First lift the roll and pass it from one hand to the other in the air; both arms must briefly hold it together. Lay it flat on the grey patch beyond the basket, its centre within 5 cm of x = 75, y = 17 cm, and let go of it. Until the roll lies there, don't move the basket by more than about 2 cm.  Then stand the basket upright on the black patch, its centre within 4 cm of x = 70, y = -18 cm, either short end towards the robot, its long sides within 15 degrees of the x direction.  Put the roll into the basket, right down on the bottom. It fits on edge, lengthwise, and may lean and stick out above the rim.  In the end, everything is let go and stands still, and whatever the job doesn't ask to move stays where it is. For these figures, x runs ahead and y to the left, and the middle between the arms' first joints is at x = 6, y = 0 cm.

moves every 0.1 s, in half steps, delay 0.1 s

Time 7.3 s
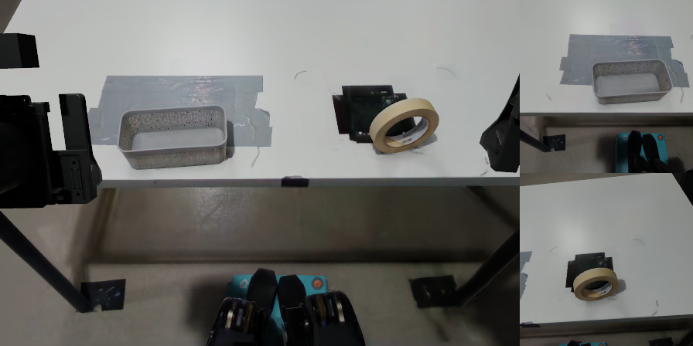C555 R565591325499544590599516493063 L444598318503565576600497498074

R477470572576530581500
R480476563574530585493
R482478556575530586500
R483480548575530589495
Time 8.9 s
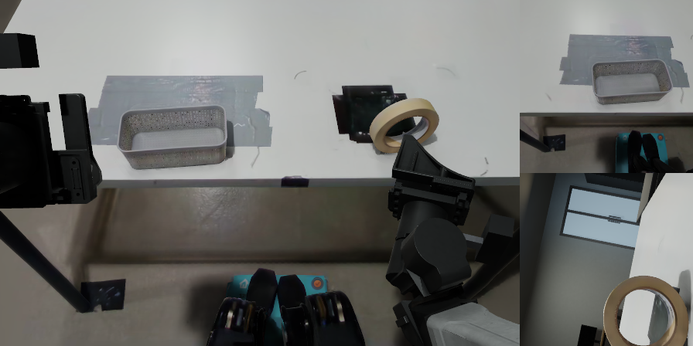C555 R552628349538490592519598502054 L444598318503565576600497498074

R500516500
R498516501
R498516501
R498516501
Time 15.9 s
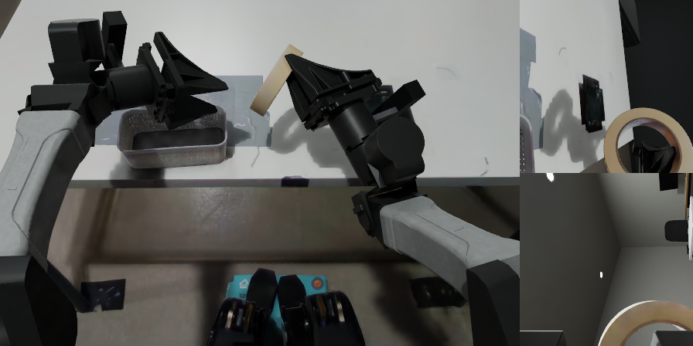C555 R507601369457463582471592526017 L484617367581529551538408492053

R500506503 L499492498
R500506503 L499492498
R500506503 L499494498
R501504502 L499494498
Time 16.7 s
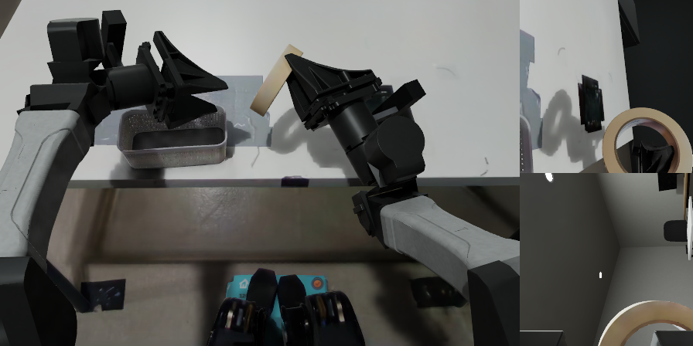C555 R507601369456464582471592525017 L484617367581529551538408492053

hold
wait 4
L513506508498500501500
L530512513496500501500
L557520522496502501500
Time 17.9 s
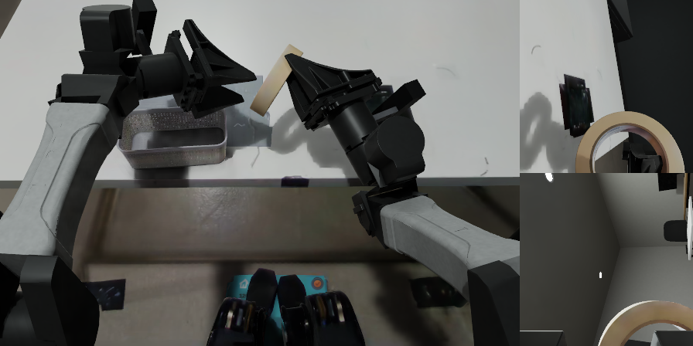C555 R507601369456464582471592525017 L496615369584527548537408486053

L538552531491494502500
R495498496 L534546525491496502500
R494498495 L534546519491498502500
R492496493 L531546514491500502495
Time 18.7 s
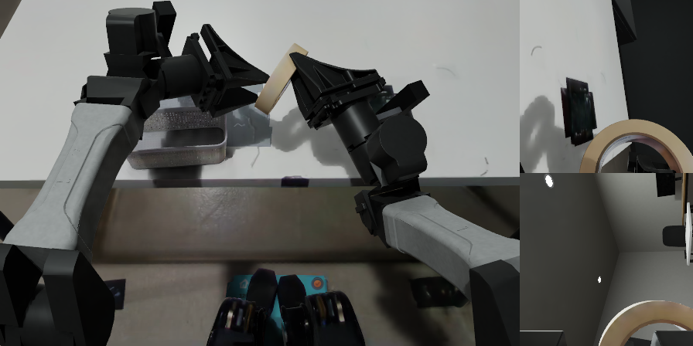C555 R509601370459464584471592525017 L500618372582528550538408488040

R490500493 L528540504491504502493
R491502494 L524534499491504502493
R491500494 L520532497491504502493
R487500492 L520520493493504500493
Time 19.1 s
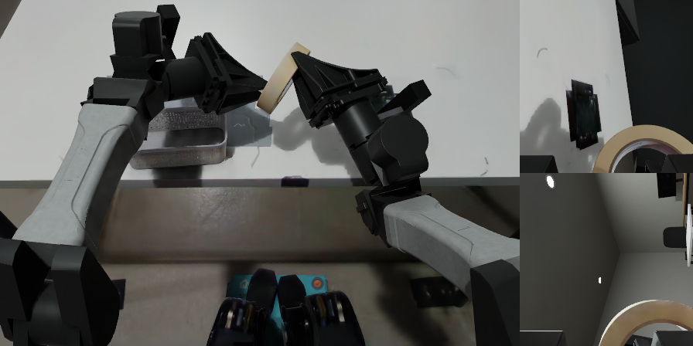C555 R509601370459465584472593525017 L501621374582529550539408489027

R487496490 L518516491493504500493
R488498491 L517516490493504500493
R486502491 L519510488494506499494
R487496492 L514512489494506499493
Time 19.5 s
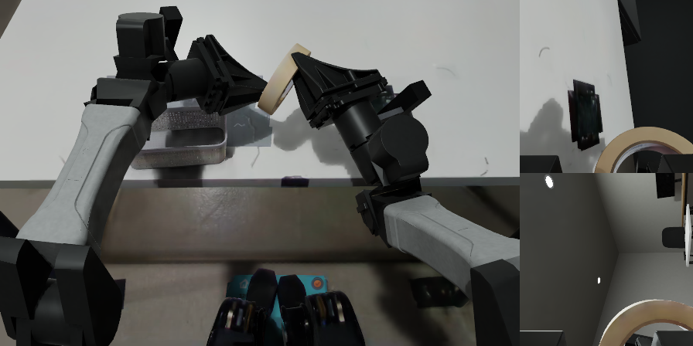C555 R510601370459464584472593526017 L501622374581530550539409490017

R485500494 L516508488494506499495
R488500494 L514508489494506499495
R488500494 L514508489496506498495
R494496495 L512510489494504499496
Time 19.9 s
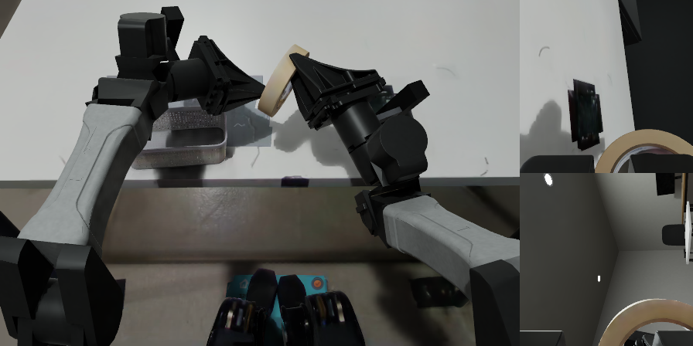C555 R509602370458465584472593525017 L502622374581530550539409490002

R494498495 L512510489494504499500
R495498496 L512510489494504499500
R495496496 L510510490494504499507
R494498495 L510512490494504499500
R495498496 L512510489494504499500
R495498496 L512510489494504499500
R495498496 L510510490494504499500
R495498496 L510512490494504499540
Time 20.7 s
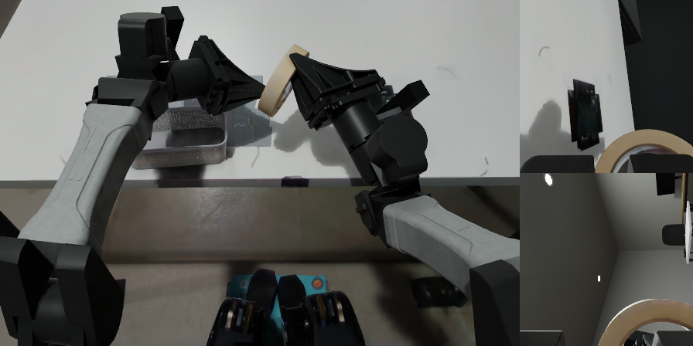C555 R509602370458465584472593525017 L502621374581530550539409490002

R495498496 L510510490494504499540
R498494497 L510512490496504501534
R504486499507502502490 L506516491494504502512
R509482498507502502490 L504516492494502502500
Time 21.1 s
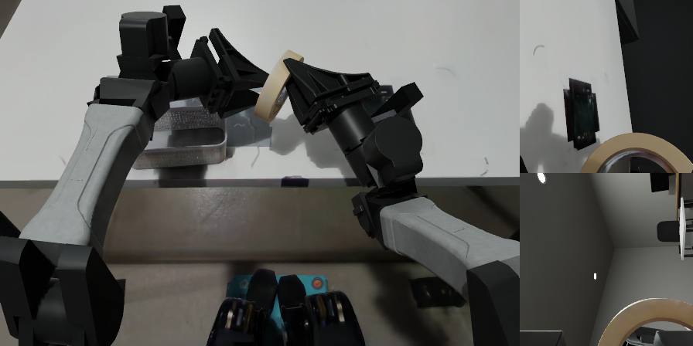C555 R507604369456467584472593522017 L503621374582528549538408490045

R509482498507502502490 L504516492494502502500
R509482498507502502490 L504516492494502502500
R509484498507502502490 L504516492494502502500
R507484500507502502490 L504516492494502502500
R507484500507502502490 L504518492494502502500
R507486500507502502490 L504518492494502502500
R507486500506502501490 L503518490492502503500
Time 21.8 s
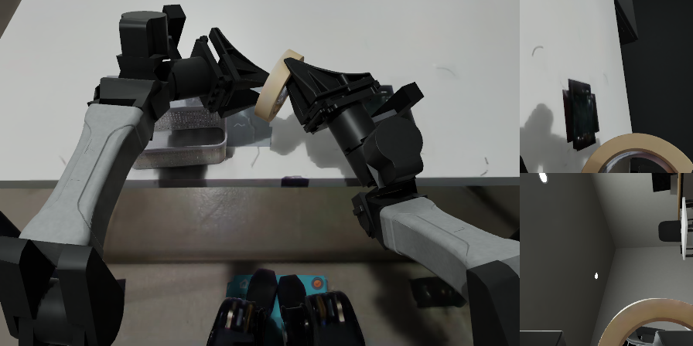C555 R507603369456466583472593523017 L503620374582528550538408489045

R506488501 L503518490492502503500
R506490501 L503520490491502502500
R506490501 L503520490491502502500
R506490501 L503520490491502502509
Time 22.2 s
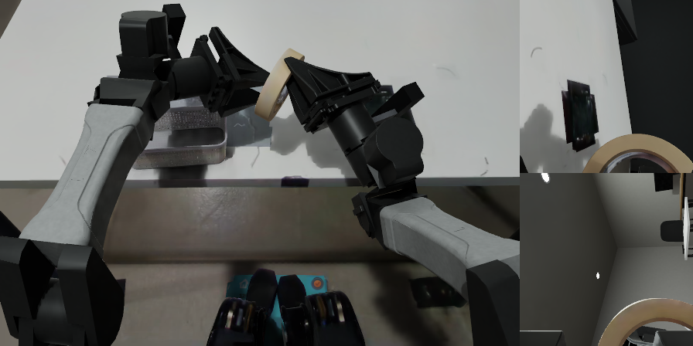C555 R507603369456465583471593524017 L503620374582527550538408488045

R504492502 L503522490490502503509
R504494502 L502522489490502503506
R505494504 L500524490490502503500
R505496504 L500524490490502503500
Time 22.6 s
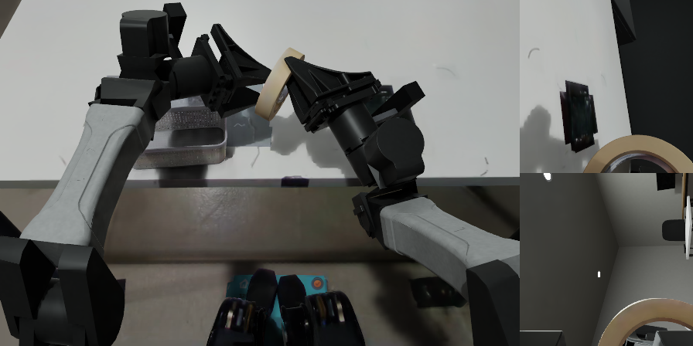C555 R507602369456464582471593525017 L503620374582527550538408487053

R504496505 L500524490490502503500
R504496505 L489520486487504502500
R505496504 L478520484485506504500
R504496505 L452508483487506502500
R504502505 L428498484487508502500
R505510506496504501490 L406496471487506500500
R505532514488506497490 L389486469496498501500
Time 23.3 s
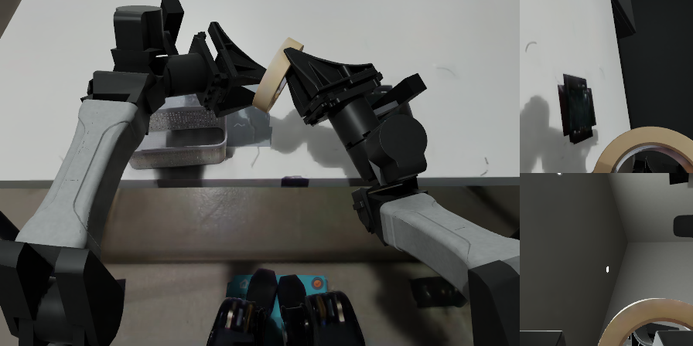C555 R506596367455457578468590531017 L502619371585529545538408488053

R506558521480506493490 L386474475501490502500
R516550525481510494490 L394462482505486504500
R533542530485514496490 L418456494512488503500
R528536527486512495490 L439458499512490503500
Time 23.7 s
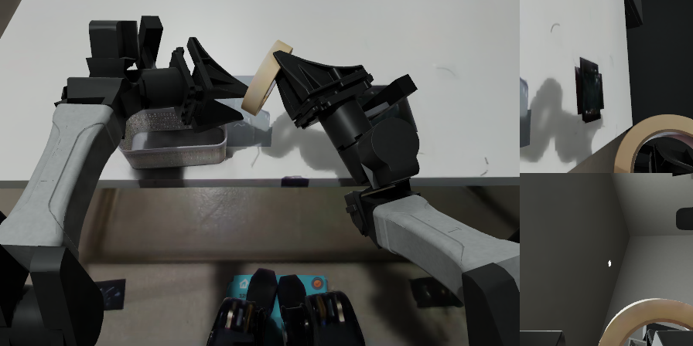C555 R504597366453459578468590529017 L493621367585532542537407495054

R513528518489508496490 L450458500514492502500
R490522503492498496490 L454456505514492502500
R474518492494492495490 L453454508516490501500
R470510487498490497490 L453454508517490502500
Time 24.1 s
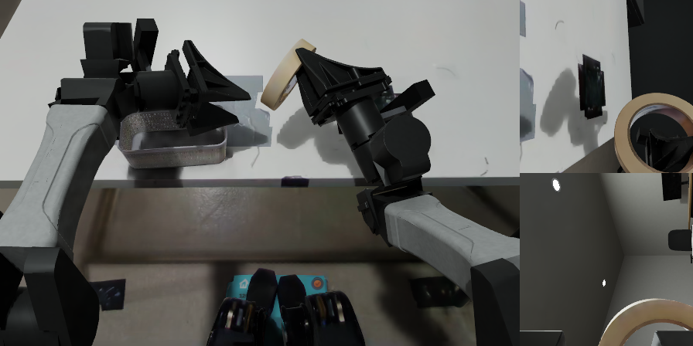C555 R510601371461463584471592527017 L491622365585533541537407496054

R475504486500490497490 L458454507517490502500
R484500489502492499490 L470460507514492502500
R494498495 L489478506508496501500
L502498506
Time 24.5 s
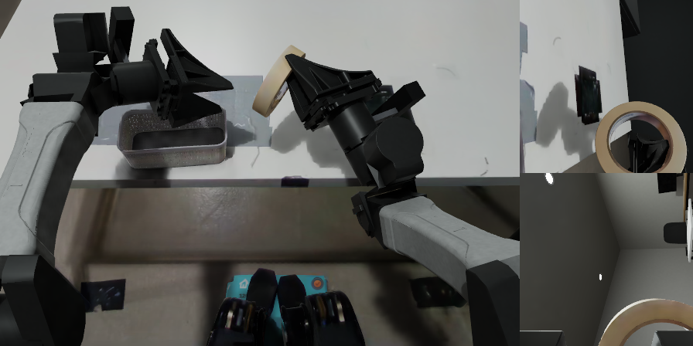C555 R507601369457464583471592525017 L485615366583530546538408492054

L503510508
L503510508
R503498500 L502510509
R503498500 L500510507
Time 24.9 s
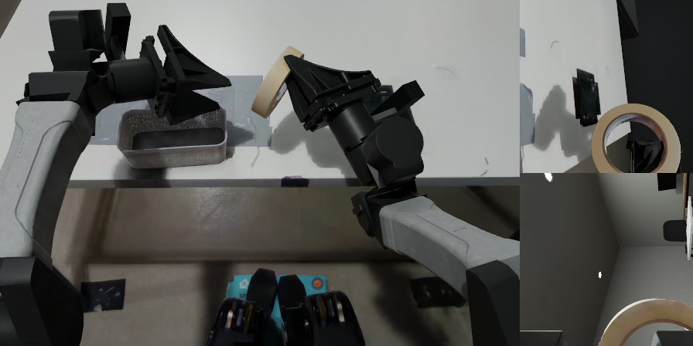C555 R507601369456464582471592525017 L485615366583530547538408491054

R503498500 L502510506
R503498500 L502510506
L502510503
L502510503
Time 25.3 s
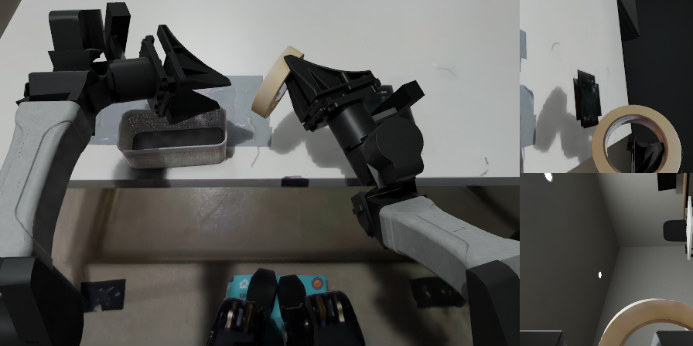C555 R507601369456464582471592525017 L485615366583530548538408491054

L502508503
L501508502
L503504500
hold
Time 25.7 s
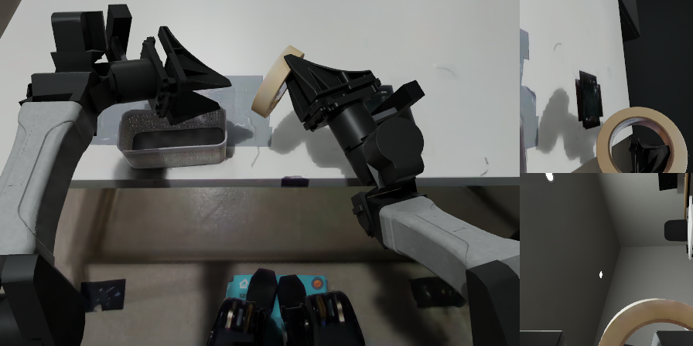C555 R507601369456463582471592525017 L485616367583530548538408492054

L502498496
L502498496
L500498497
L516498505500502497500
L532500513500502493500
L558512524497506490500
L576526531493506488500
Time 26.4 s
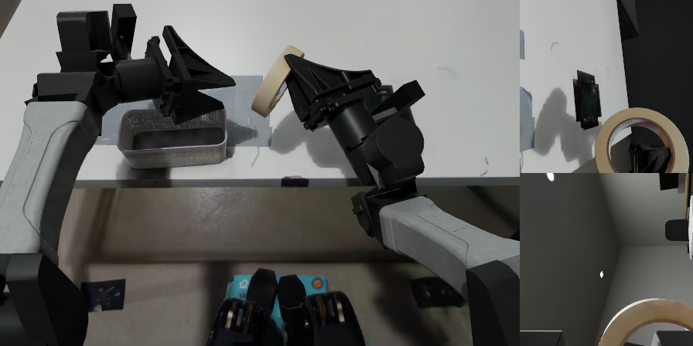C555 R507601369456463582470592526017 L488616368584529547537408491054

L573532527493506490500
L563532520492502493500
L546520515
L535508514
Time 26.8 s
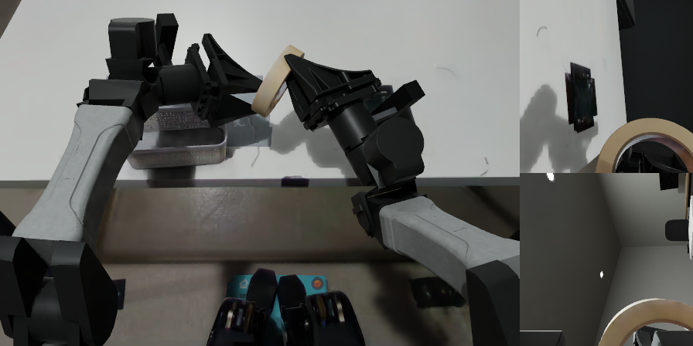C555 R507601369456463582470592526017 L500622370587528541533406493054

L524504512499498498495
L519510508497498500495
L508512507496498501493
L501512504
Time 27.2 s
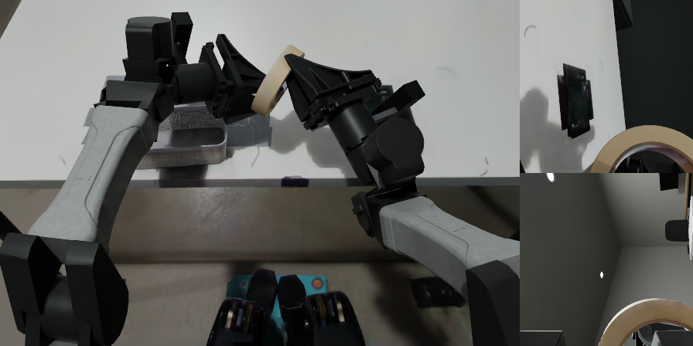C555 R507601369457463582470592526017 L505622371587527542533406491047

L498510504
L497510502
L497510502
L498510501
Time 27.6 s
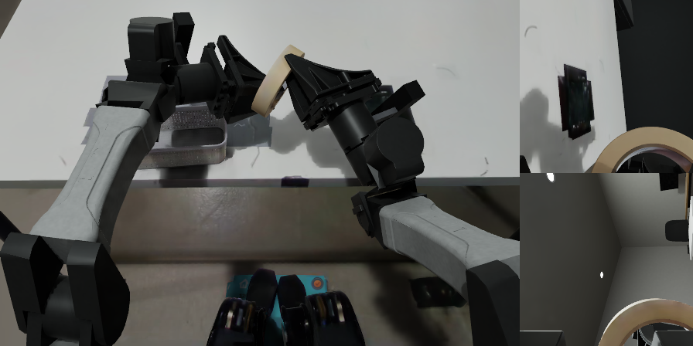C555 R507601369457463582470592526017 L505623372587527542533406492043

L498510501
L497508500
L497504500
hold
hold
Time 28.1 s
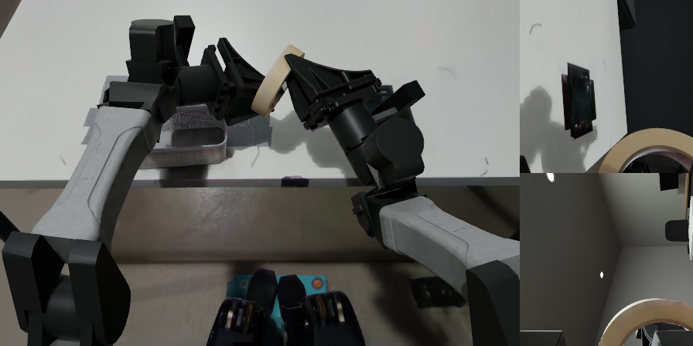C555 R507601369457463582470592526017 L505624372586528542533406494043

hold
hold
L498498501502500499495
L498498501502500499495
L500498500502500499495
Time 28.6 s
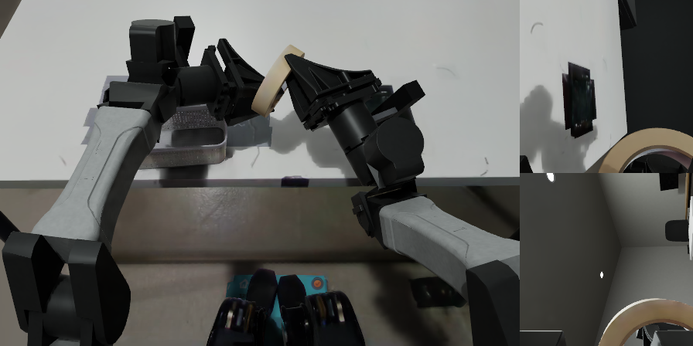C555 R507601369457463582470592526017 L505624372586528542533406495034

L500498500502502499495
L500500500502502499495
L500500500502502499495
L502500499503502500495
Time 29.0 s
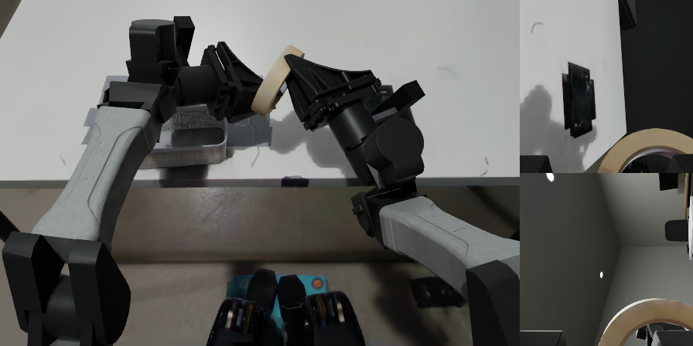C555 R507601369457463582470592526017 L505624372586528542533406495030

L502500499503502500495
L502500499503502500495
L500500500503502500495
L500500500503502500495
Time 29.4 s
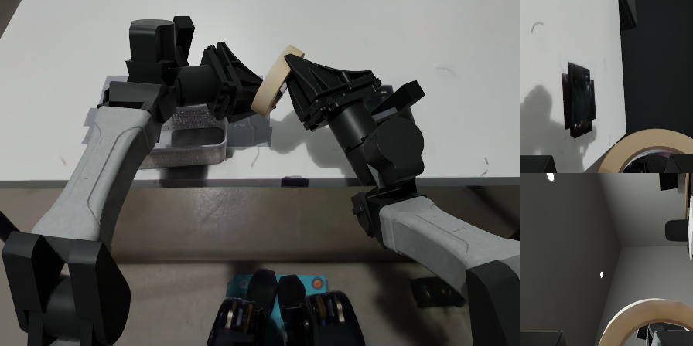C555 R507601369457463582470592526017 L505624372586528542533406495025

L502500499503502500507
hold
hold
hold
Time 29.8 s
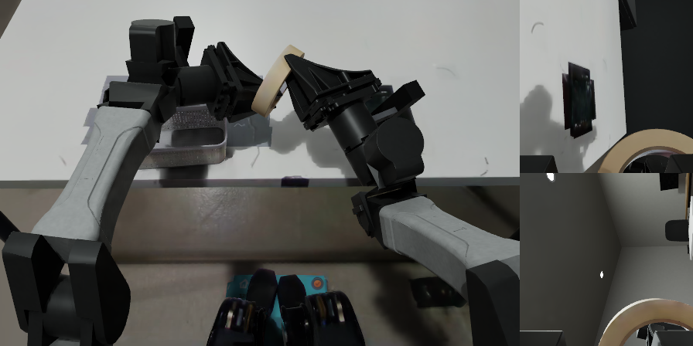C555 R507601369457463582470592526017 L505624372586528542533406495025

R500500500499500498532 L500500500503502500505
R500500500499500498532
R501500502499500498529
R498500501499500498508 L500492500499498498505
L500482497
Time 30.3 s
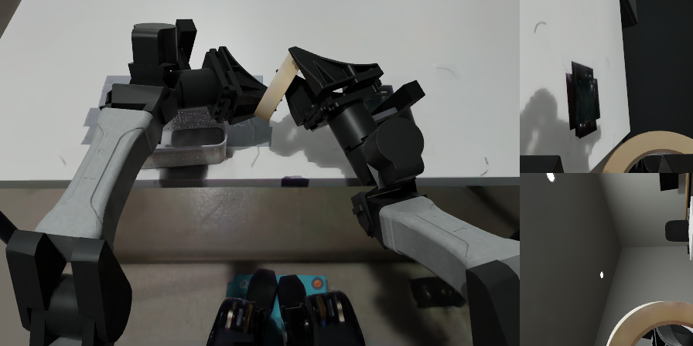C555 R507601369457463582470592526048 L505626372587528541534406493021

L499480498
L499482498
L499482498
R509496486506498501500 L500482497
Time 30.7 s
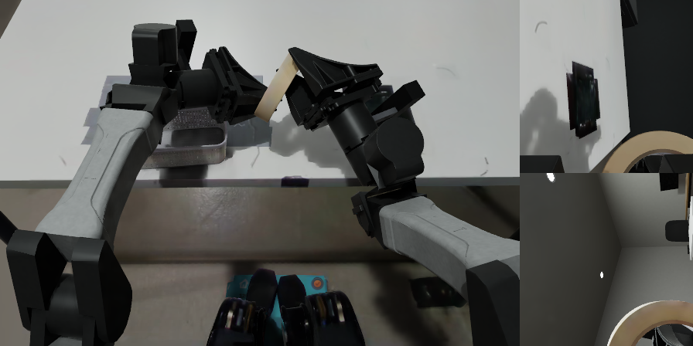C555 R507601369457463582470592526048 L505626372587528541534406494021

R518490471511496502500 L500484497
R531512454511494494500 L483498508507492512500
R542530443509492486500 L466512518512486526500
R536534441516488461500 L434512542525474546500
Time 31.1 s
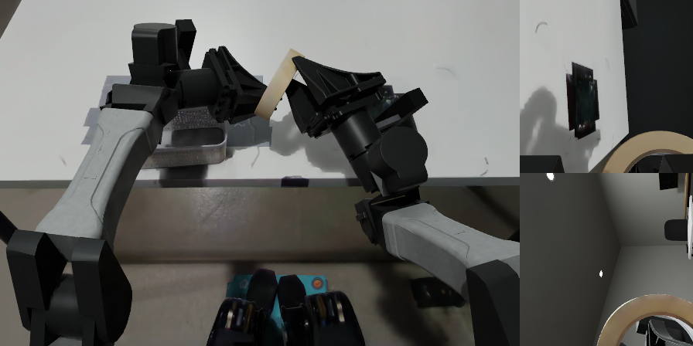C555 R510606366455465582472593524048 L505627373585530543536407494021

R518528441526484441500 L409508561536466561500
R499514446531480429500 L384502585548458567500
R486516451531478424500 L371524597549452571500
R478524457529478423500 L366556598540446573500
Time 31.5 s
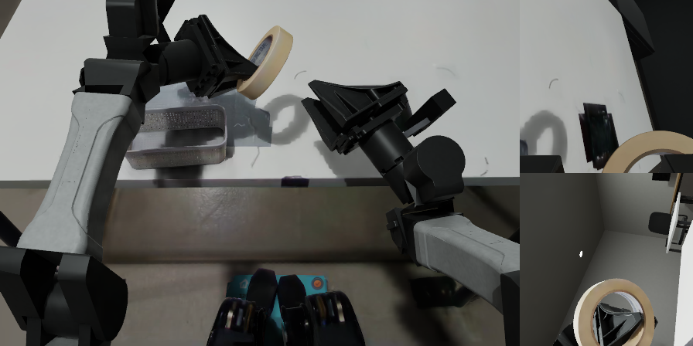C555 R515609360444470577493594532048 L495617381571533563556420479021

R476530465527480422500 L368562594535446574500
R478526471527480422500 L371544587535446574500
R484520472528480421500 L370506583541448574500
R487516470528480421500 L369474589550448573500
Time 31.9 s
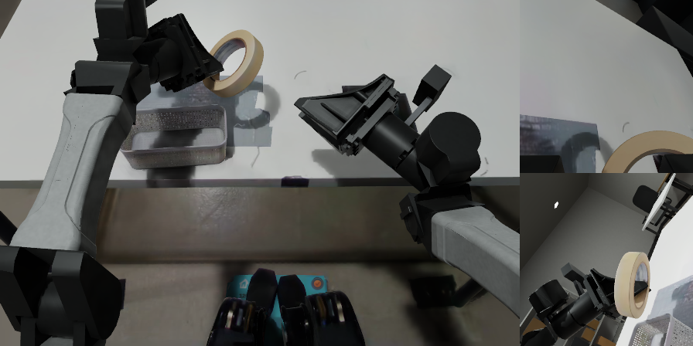C555 R511612356428484568522587544048 L478625393541540582583446485021

R490520470528480421500 L366458591554448572500
R490524467527480422500 L371458587555450569500
R490530467524480422500 L375468584552450566500
R488532464523480420500 L397530570530460553500
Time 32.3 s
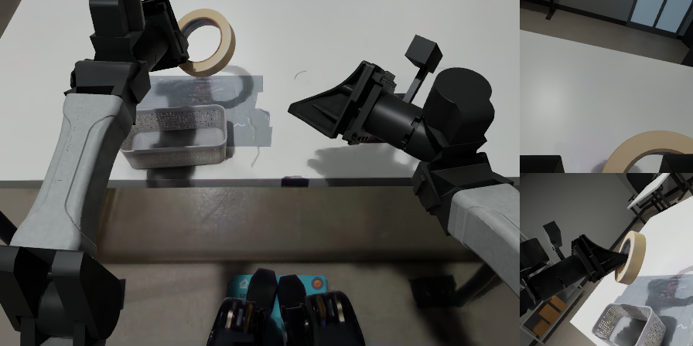C555 R511611355421502561547566559048 L463618404512525596597478494021

R484530459523478420500 L418594554507470542500
R489526458523480420500 L444640535485482526500
R496524461523482420500 L461666522470490517500
R499524466523484420500 L471654514471494512500
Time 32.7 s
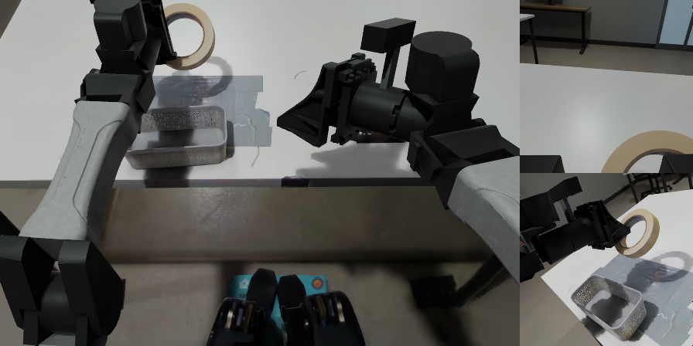C555 R507611351420523555560537571048 L453622410497518598600494504021

R500526470521484422500 L476632511474494509500
R496530475517486430500 L479612506479496508500
R494540482510488437500 L482600506480496507500
R492544489504492455500 L482588503483496508500
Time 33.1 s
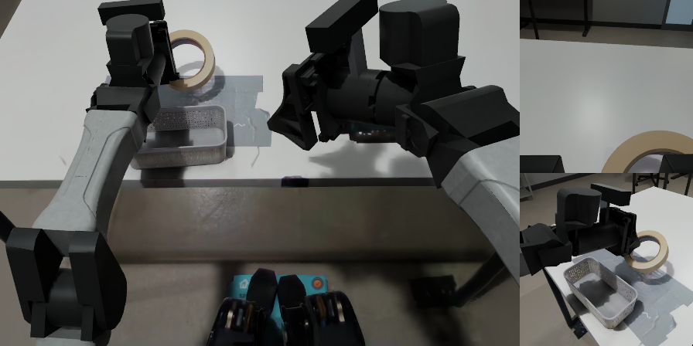C555 R504605346427541555560501580048 L452635411496525597600496505021

R490536493500494470500 L482580503485496506500
R495532496497496482500 L482570503486496508500
R498524501497498490500 L481566502488496507500
R498520501497498492500 L481566502488496507523
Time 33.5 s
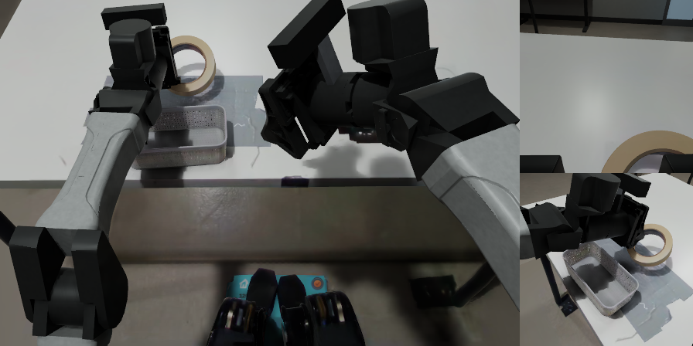C555 R502607345430547553558494581048 L452637411496527596600496505021

R498518501496498495500 L484564502488496507523
R497516502 L484562502488496507516
R495516504 L481562502488496507500
R495514504 L483560500488496507500
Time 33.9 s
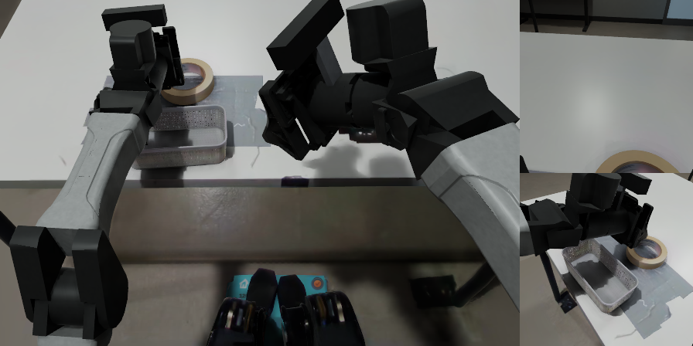C555 R503608345431549553558494581048 L452639412495527596600497506044

R496510501 L487550500489496506500
R497504500 L493530498492498503500
R499498498 L500512497
L502500496
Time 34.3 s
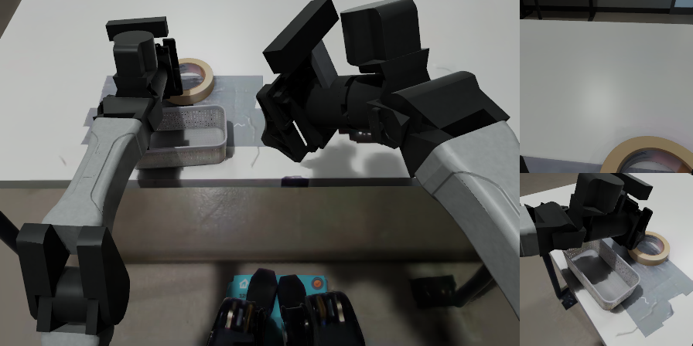C555 R502610346431550552557494582048 L450645412493531595600499508044

L504480495502500499500
L504462495504500499500
L502430483509502498500
L503398470510502497500
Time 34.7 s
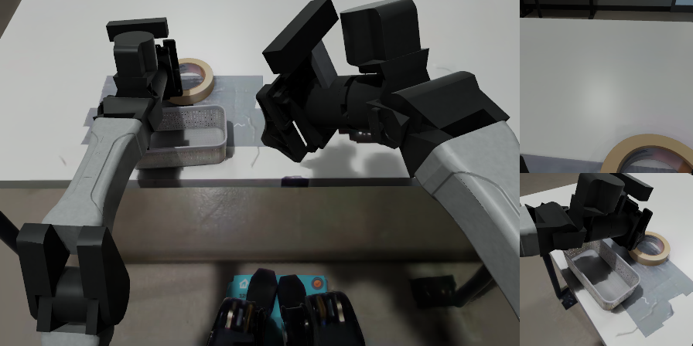C555 R502610346431550552557494582048 L449646412493532594600500508044

L494396429501504494500
L487390397493504490500
L477400370484504489500
L474416362480504487500
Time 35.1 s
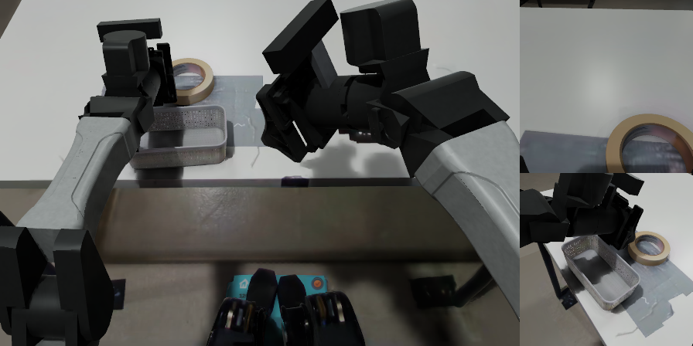C555 R502610346431550552557494582048 L448641401493539592600500508044

L474440359476504485500
L479464356469504486500
L484472359469504486500
L485470364472504486500
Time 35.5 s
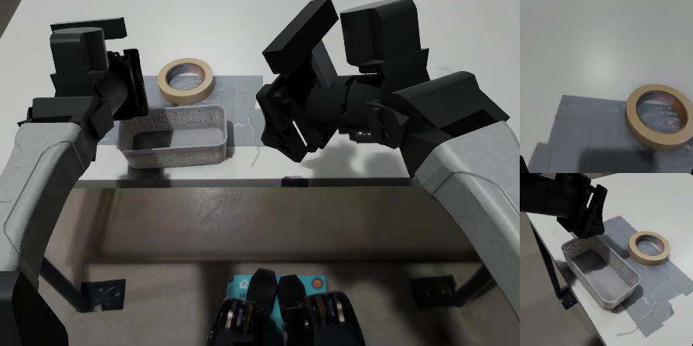C555 R502610346431550552557494582048 L441633380494550586600498508044

L489466393483502488500
L492460423493502490500
L500466457500502493500
L508476474500502493500
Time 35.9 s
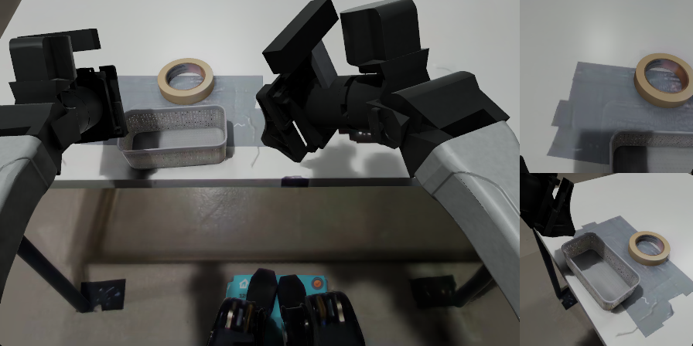C555 R502610346431550552557494582048 L437630366495558581599496509044

L511480482501502494500
L511480484502502493500
L510476487504502495500
L512476489505502494500
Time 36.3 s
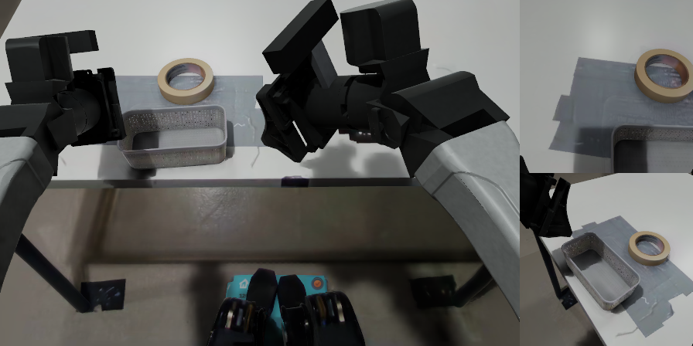C555 R502610346431550552557494582048 L437630364496560580600495509044

L508474491505502494500
L506478495505502496500
L503486498
L500496500
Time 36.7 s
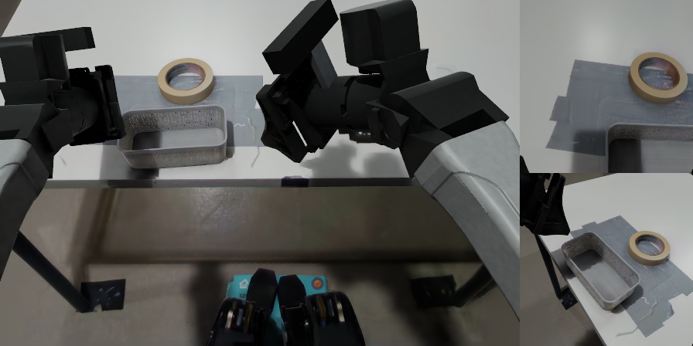C555 R502610346431550552557494582048 L438627363498558581599493508044

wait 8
L504490525508500501500
L506482548520500503500
L523482583530502503490
L535486616536502505490
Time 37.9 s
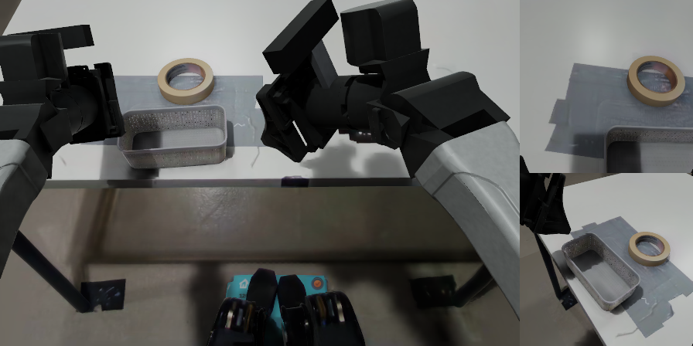C555 R502610346431550552557494582048 L438625366498555584599493507037

L550504633535504506491
L564516635533508508500
L566520628530508507489
L559518625530506507500
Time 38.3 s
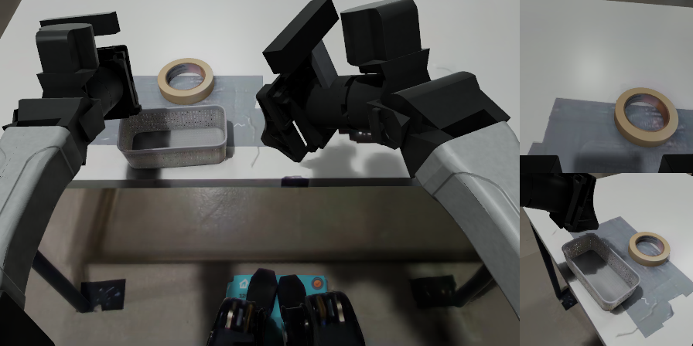C555 R502610346431550552557494582048 L445629382500545589600494503024

L554520622527506510490
L556526618524506509500
L556532611522506509490
L557538605522508509500
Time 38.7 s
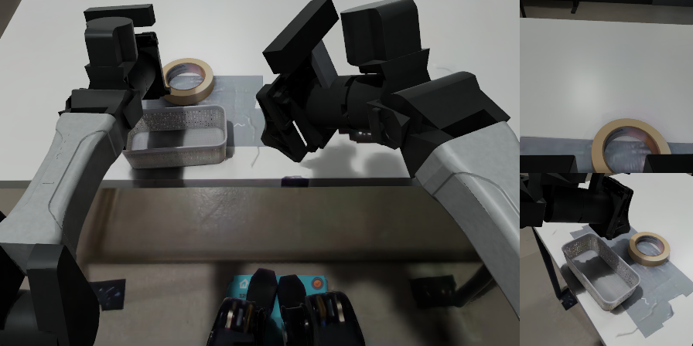C555 R502610346431550552557494582048 L454633402503534594600496499014

L546544588519506508500
L537546572516504505500
L523556548511502504500
L517560532505500504500
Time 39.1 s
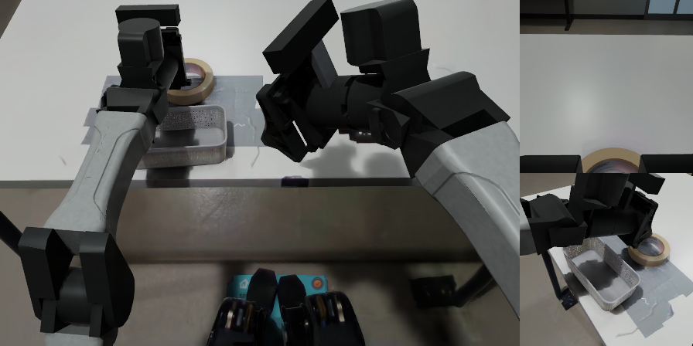C555 R502610346431550552557494582048 L459639412505527596600497496009

L513558518501500504500
L514558512498500504500
L513552510
L514550509
